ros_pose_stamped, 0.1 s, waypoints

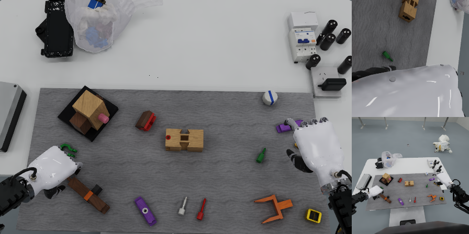R 405 -249 197, 40 50 -77, 82 19 54, 59, tips -57 103 188, -61 182 203, -63 120 151, -83 124 141, -103 129 132. L 321 277 75, -14 -18 -97, 80 -60 -1, 38, tips 35 109 188, 38 182 198, 43 127 147, 64 131 139, 85 135 132. Camera 150 3 977, 36 1 -93, 2 -100 0
right_pose: {position: {x: 0.4049, y: -0.2485, z: 0.1966}, orientation: {x: 0.542, y: 0.770, z: 0.337, w: 0.020}}
right_gripper: {position: 0.0589}
right_thumb: {thumb_x: -0.0567, thumb_y: 0.1033, thumb_z: 0.1882}
right_index: {index_x: -0.0608, index_y: 0.1815, index_z: 0.2032}
right_middle: {middle_x: -0.0631, middle_y: 0.1198, middle_z: 0.1506}
right_ring: {ring_x: -0.0832, ring_y: 0.1243, ring_z: 0.1407}
right_little: {little_x: -0.1034, little_y: 0.1294, little_z: 0.1318}
left_pose: {position: {x: 0.3210, y: 0.2773, z: 0.0748}, orientation: {x: 0.888, y: 0.445, z: -0.106, w: 0.050}}
left_gripper: {position: 0.0377}
left_thumb: {thumb_x: 0.0355, thumb_y: 0.1086, thumb_z: 0.1879}
left_index: {index_x: 0.0383, index_y: 0.1823, index_z: 0.1984}
left_middle: {middle_x: 0.0430, middle_y: 0.1267, middle_z: 0.1466}
left_ring: {ring_x: 0.0644, ring_y: 0.1314, ring_z: 0.1395}
left_little: {little_x: 0.0855, little_y: 0.1351, little_z: 0.1324}

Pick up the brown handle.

right_pose: {position: {x: 0.4059, y: -0.2477, z: 0.1970}, orientation: {x: 0.542, y: 0.769, z: 0.338, w: 0.019}}
right_gripper: {position: 0.0643}
right_thumb: {thumb_x: -0.0566, thumb_y: 0.1040, thumb_z: 0.1881}
right_index: {index_x: -0.0610, index_y: 0.1804, index_z: 0.2034}
left_pose: {position: {x: 0.3211, y: 0.2753, z: 0.0608}, orientation: {x: 0.888, y: 0.444, z: -0.108, w: 0.052}}
left_gripper: {position: 0.0359}
left_thumb: {thumb_x: 0.0355, thumb_y: 0.1085, thumb_z: 0.1879}
